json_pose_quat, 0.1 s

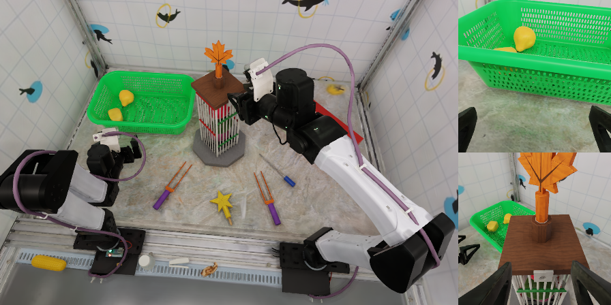R 314 -45 350, 68 66 -32, 69 -72 -1, 50. L 317 343 81, 94 16 -29, 18 -98 5, 96. Camera -156 -47 829, 52 2 -85, 8 -100 2
{"right": {"position": [0.314, -0.045, 0.350], "rotation": [0.221, -0.754, -0.302, -0.540], "gripper": 0.050}, "left": {"position": [0.317, 0.343, 0.081], "rotation": [0.035, -0.798, -0.087, -0.596], "gripper": 0.096}}

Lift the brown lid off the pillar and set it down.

{"right": {"position": [0.317, -0.046, 0.362], "rotation": [0.221, -0.745, -0.292, -0.558]}}
